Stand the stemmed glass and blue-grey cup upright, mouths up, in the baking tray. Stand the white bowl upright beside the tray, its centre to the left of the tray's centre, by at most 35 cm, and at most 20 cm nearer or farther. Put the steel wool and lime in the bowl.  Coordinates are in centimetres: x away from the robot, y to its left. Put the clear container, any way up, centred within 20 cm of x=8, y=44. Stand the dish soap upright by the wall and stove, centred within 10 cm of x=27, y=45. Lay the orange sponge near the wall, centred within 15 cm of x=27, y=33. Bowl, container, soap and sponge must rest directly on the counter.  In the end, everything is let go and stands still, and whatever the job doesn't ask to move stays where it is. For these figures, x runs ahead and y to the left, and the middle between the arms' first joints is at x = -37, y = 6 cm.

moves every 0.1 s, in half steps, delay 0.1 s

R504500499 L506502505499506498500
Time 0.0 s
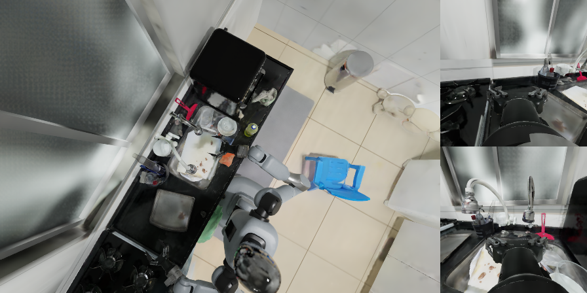C586 R483820281405522524525505597102e626828215 L399819131431525568570498571102e529826044

R507502500 L514504512497510500500
R514502499e530466500 L523510521493518498500e479448448
R520502500e539456499 L534512532492526496500e466430433
R529508499500502497500 L538516534490530497500
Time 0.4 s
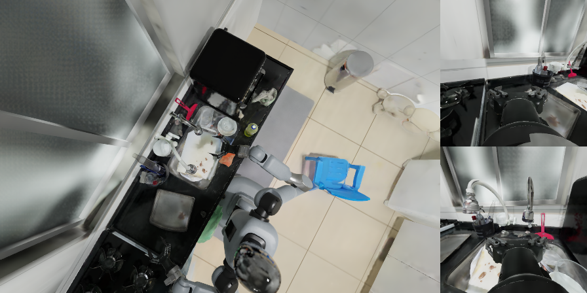C586 R485820281405521524525505597102e628825214 L403820135439527575577499563102e526821038

R533508498 L541516535492532496500
R536506495498502501500e533462471 L539516533489532496500e445440456
R539506499e534458472 L538514534489532496500e437434455
R539510499500504497500 L541516535489534496500
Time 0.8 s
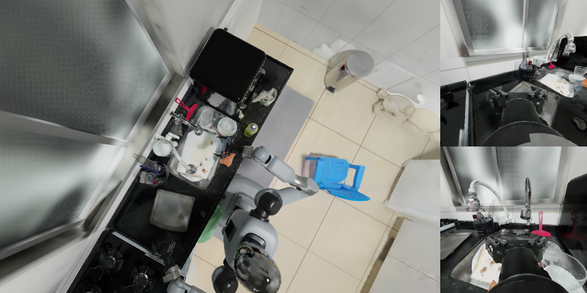C586 R491821281405521524526506596102e634818209 L412822144459534585590500543102e516809029

R537508500 L541516535492532496500
R538506497 L539516536492532496500
R539506499498504501500 L540516537489532496500e421444484
R538508501 L540514537490532497500e416438488
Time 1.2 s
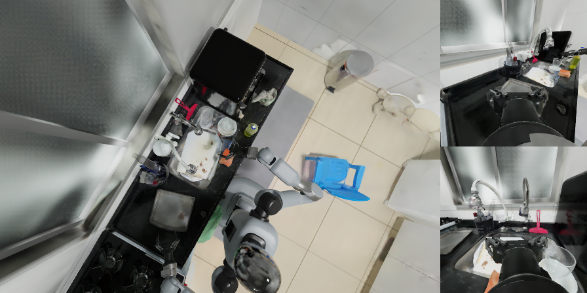C586 R499823280406521526528506596102e638813202 L421825152482541590598500520102e502800025

R537508500e515472466 L545516537491534494500
R538508501e515472466 L541518535491532494500
R540510500499504498500 L536514535490532497500
R543508501 L544514542492532496500
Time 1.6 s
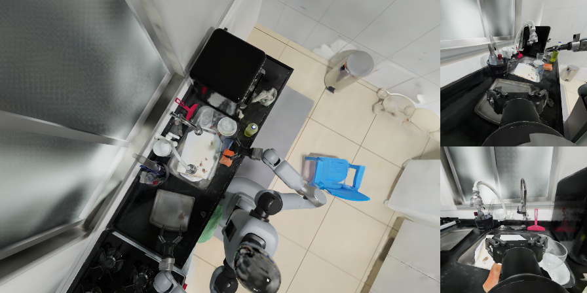C586 R506824279406521527529506596102e640809194 L430828160505547588600497495102e484787024

R546508498500504500500 L546514545492530496500
R538508501 L535514534492520496500
R538510501 L532512536495512496500
R543508501500504500500 L540510547499508496500
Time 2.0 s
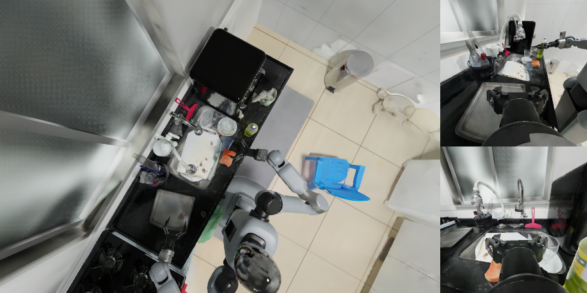C586 R514825278406521528530507595102e641805186 L439830169522550583597494478102e466773029

R548510501 L551512552499508496500
R536508501e511466482 L541510535499506496500
R534508502497504500500e512462486 L541508535499506496500
R542510499 L545510547499504496500
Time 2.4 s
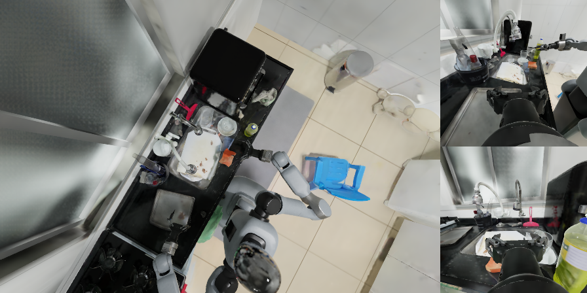C586 R522827278407521530532507594102e642801180 L446831178527550582596491474102e455762036

R549510499 L554510552499506496500
R537508503500504500500 L538506534500506497500
R534508502e508462487 L536506535500506497500
R540508497500504500500e512452489 L541506549502504496500
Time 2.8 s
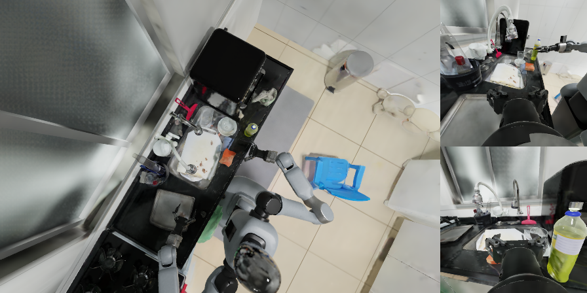C586 R529828278407520532534508594102e642796176 L454833187531549582595489471102e445754046

R548516497 L551506555502506496500
R534510499 L537506537
R534508502499504498500 L537506537499504496500
R542506499e507456492 L543506548499504496500
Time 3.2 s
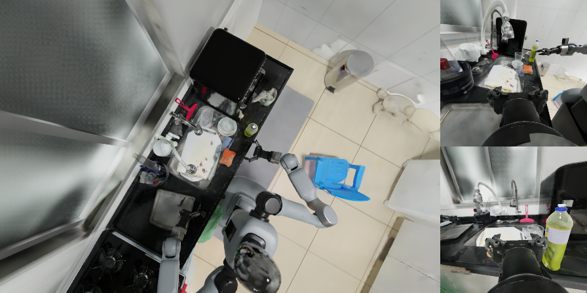C586 R537830277408521533535508593102e644789173 L462834197534548581594487468102e437750058

R549508499498504501500e511448494 L549506553500506497500
R536512498 L535504537
R534512499 L535506537502504496500
R540508500499504498500e505466496 L541506549501504494500
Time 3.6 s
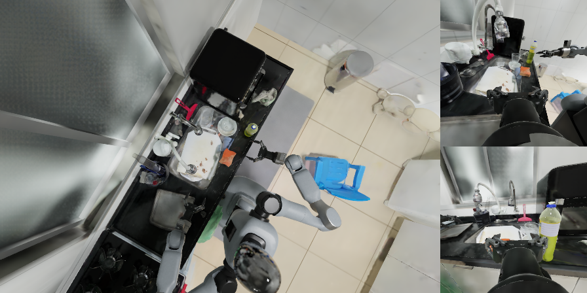C586 R544831277408521534536509593102e645782172 L470835206538547580593485465102e430749070

R538508504e506460501 L535506541
R531510505 L530506537502504499500
R530508510500504500500 L533508541
R532504519 L538512544503504500500
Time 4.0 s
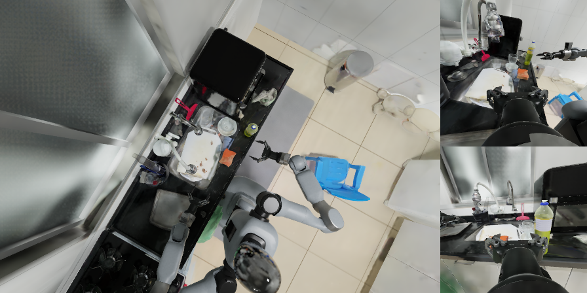C586 R551832277409521536538509592102e645777172 L478837214541545579591483463102e426751082

R529502523502506499500e507484512 L539512543505504504500
R528502531503506498500e509484518 L541518545506502505500
R529504533503506498500 L547518547506502505500
R531502539503506498500 L550520547505504504500
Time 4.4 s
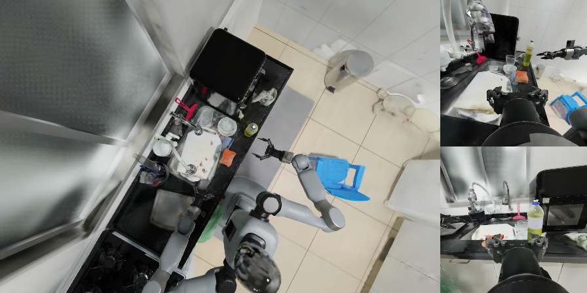C586 R557832282411521539542507591102e646775173 L486840224541544580591487461102e423754095

R521500529503506498500 L533512535504504502500
R521500529503506498500 L531514535505502504500
R525500534504506499500 L539516546506502505500
R530502540504506499500 L551518549506504505500
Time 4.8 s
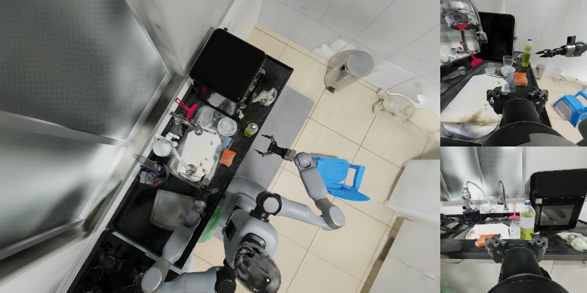C586 R561833288413522543545504589102e646776175 L494843232541542581590491458102e422759108

R521500529 L532512536504502505500
R518498524502504499500e504494512 L527512530502502503500e509500556
R517498522502504499500e503494510 L525512531504500505500e511496559
R516500518502504499500 L521512525
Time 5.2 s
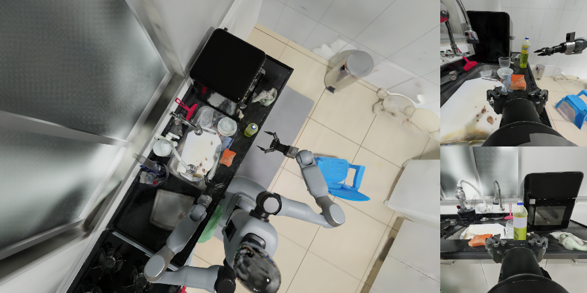C586 R566833294414522546548503588102e647777178 L502846240541541581590495456102e422762120

R512500513 L517510520501502502500
R510498513502502499500 L514508519504502502500
R507498512 L513504518
R504500509 L511506514e507496527
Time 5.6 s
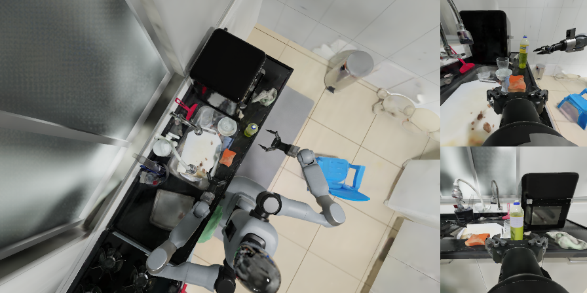C586 R568833296415522548549502587102e647777179 L506848243542540582589498455102e424763127

R506500508502502499500 L510504513e507494527
R505498506 L503504508
R504498505 L503504508501500502500
R505500506 L507504510
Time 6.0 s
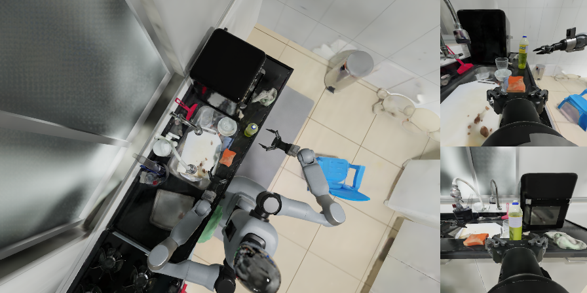C586 R568833297415522548550501587102e647777179 L508848245542540582589498455102e425763131

R506500508 L510506510
R504498505 L503502508
hold
hold
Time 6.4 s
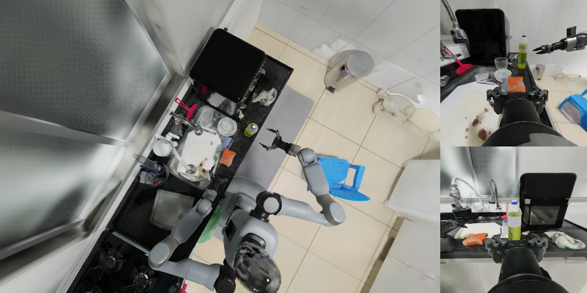C586 R569833298415522548550501587102e648777180 L509849247542540582589499455102e426764133

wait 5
R492502506 L504506505501500502500
R483506510 L507510510
R460514520 L518524524500502500500
R443520527 L523532538
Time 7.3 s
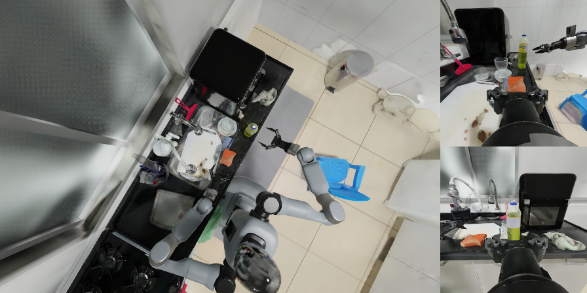C586 R567833300416522549551500586102e648779182 L510851248542540582589500455102e426765136

R431518528 L524536542500504500500
R455512516 L513522528
R466510511 L505516524
R468514517 L509518523
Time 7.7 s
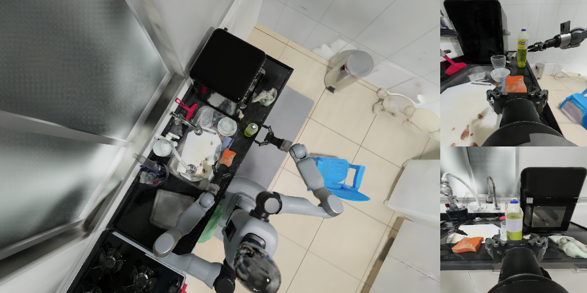C586 R557836305416522549550501586102e648783189 L514856255543540581588500453102e429771143

R470512513 L510516517
R481508504 L506508511
R493506500500502500460 L504502505500500500460
R496504498500502500460 L502500503500500500460
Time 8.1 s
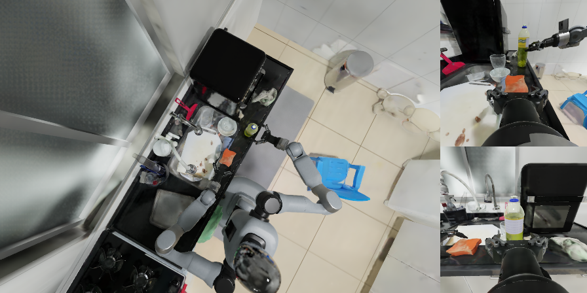C586 R553837308416522549550501586097e648785193 L516859258543540581588500453097e431773146

R498504497500500500460 L501500502500500500460
R498504497500500500460 L502502499500500500460
R499504498500500500460 L502506496500500500460
R499504498499500498460 L504506495500500500460
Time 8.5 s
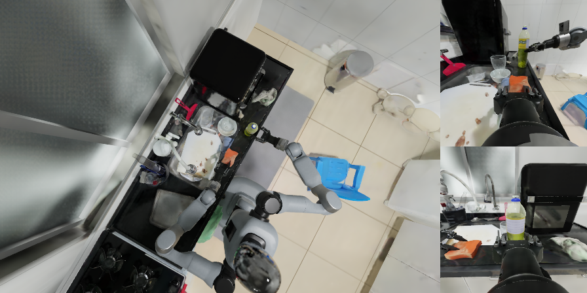C586 R553837308416521550551500586055e648786193 L516858259543539581588500453044e431773146

R499504498499500498460 L502508493498502501464
R499504498499500498460 L504506495498502501476
R500502500500500500460 L502506496498500501490
R502502499 L499504498
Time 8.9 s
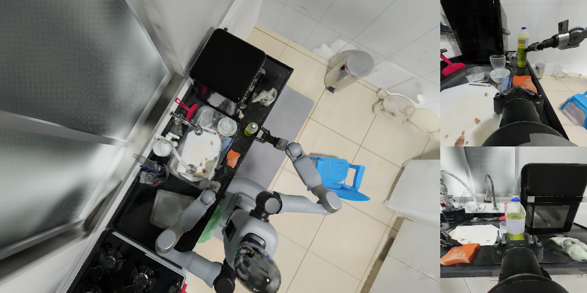C586 R552837308416521550551500586053e648786193 L516858258543539581588500453000e431773146

hold
hold
R498490497 L498490497
R495480494 L494478495
R491458492 L491456494
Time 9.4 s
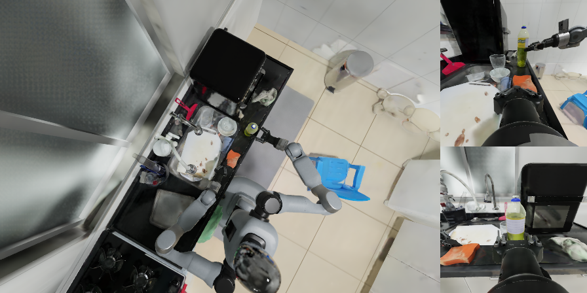C586 R552837307416522550551501586053e648785192 L516858257543540581588500453000e431772145

R488438494 L489440496
R486436498 L494442499
R488448497 L497456500
R493466500 L500472503e495496486
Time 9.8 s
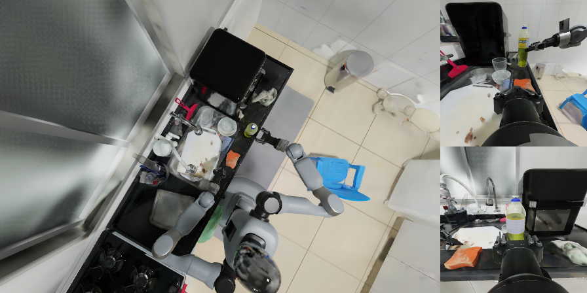C586 R551830305416523549551501586053e649781190 L514851256543541581588500453000e429767142

R494478502 L501482504e496502491
R495484504 L501488504
R495484504 L501488504
R495484504 L501488504
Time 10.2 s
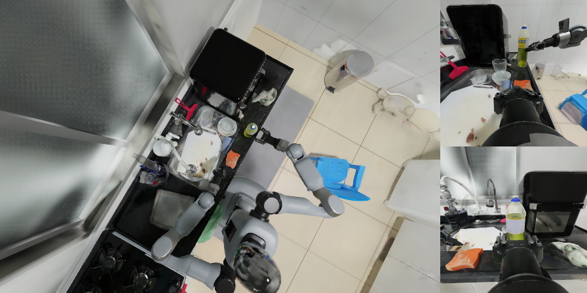C586 R551829305416523549551501586053e649781189 L514849255543541581588500453000e428766140

R495484504 L502488506
R498486504 L501492504
R500490503 L500494503
R498494501 L500496503
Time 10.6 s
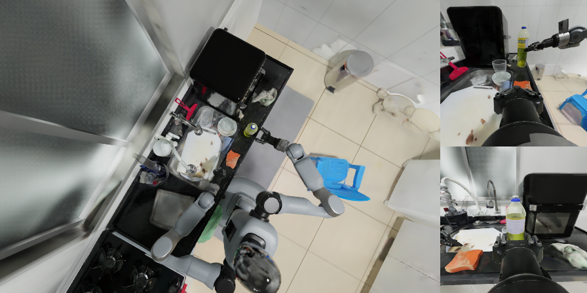C586 R550827305416522550551501586053e649781189 L514848256543540581588500453000e428766140

L500498503
hold
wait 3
L502500499500500500514
L503500498500502500510
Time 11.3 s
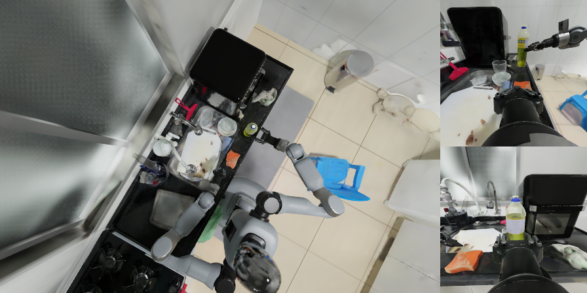C586 R550827305416522550551500586053e649781189 L514848256543540581588500453001e428766140

L510502493498502501528
L513502490497502502521
L519504486494502502536
L518502487496502501526
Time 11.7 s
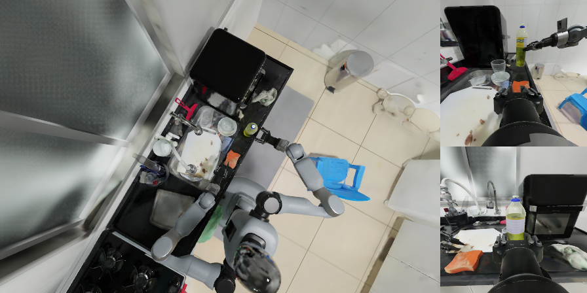C586 R550827305416522550551500586053e649781189 L515848255543541580588500452031e429765141

L520502487496504501539
L519504488497504502527
L519504488497502502536e500508500
L517506490496502501524e500510500
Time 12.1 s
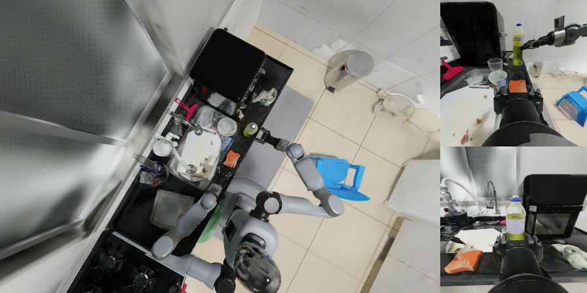C586 R550827305416522550551500586053e649781189 L519848253544544578587500451075e429765142

L518520497497502500522
L516534505498502501511
L512544509497500500506
L505544514
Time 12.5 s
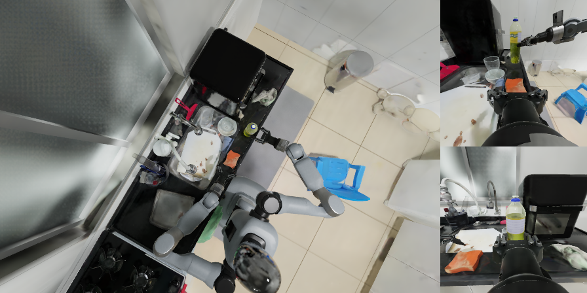C586 R550827305416522550551500586053e649781189 L522853253545545577586500450100e430768145

L503534510
L500522507
L500510503498500501460
L500506497498500501460
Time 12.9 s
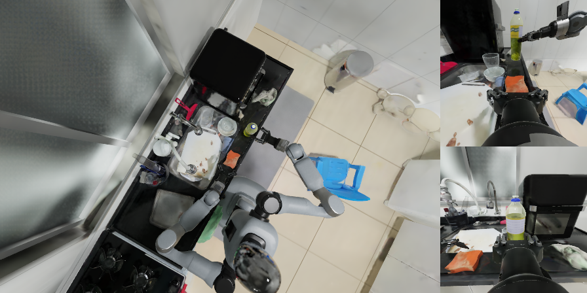C586 R550827305416522550551500586053e649781189 L523858255545545577587500450096e432772147

L500504497500500500460
L500504497500500500460
L501508494498500501460
L501508494498500501460
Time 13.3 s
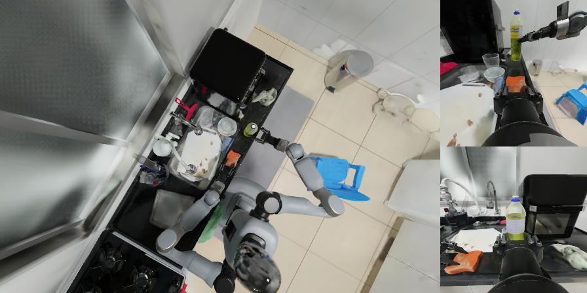C586 R550827305416522550551500586053e649781189 L523857256544545577587500450041e432772148

L501506494497502500467
L502506496497502500481
L497504500
hold
